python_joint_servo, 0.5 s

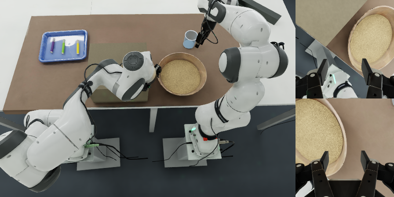R joints -5 1 1 -113 11 96 -53, 473 -375 183, -32 21 -93, 68 -63 -37, 61. L joints -5 -48 -58 -130 -38 120 -90, 183 -79 265, 28 -24 -93, 67 -64 37, 60. Camera -266 -30 1092, 39 -2 -92, -3 -100 1
right.servo_j([-0.083, 0.024, 0.026, -1.979, 0.199, 1.681, -0.926])
right.gripper.move(0.061)
left.servo_j([-0.090, -0.839, -1.019, -2.274, -0.669, 2.093, -1.577])
left.gripper.move(0.060)

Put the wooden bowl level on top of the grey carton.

right.servo_j([-0.088, 0.045, 0.023, -2.006, 0.235, 1.697, -1.033])
right.gripper.move(0.060)
left.servo_j([0.023, -0.857, -1.229, -2.220, -0.727, 2.204, -1.751])
